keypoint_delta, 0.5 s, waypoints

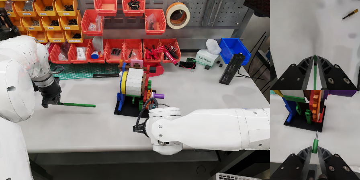R 63 604 330, -4 86 51, 100 1 7, 15. L -354 595 458, -5 99 10, 5 -10 99, 8. Camera 672, 0 74 67, 100 0 0

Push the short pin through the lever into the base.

R458500526519500500489500496 L552500513496501486496499502
